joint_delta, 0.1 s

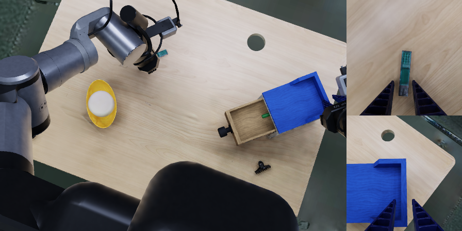R joints -21 -45 15 -94 -59 60 -115, 443 -244 166, 44 38 -81, 66 -75 0, 26. L joints -46 37 -57 -56 63 45 103, 432 207 19, 22 -19 -96, -64 -77 0, 30. Camera 118 24 1226, 15 6 -99, 35 -94 0

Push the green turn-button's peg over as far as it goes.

R500500500500500500500501 L504530500442489519470501
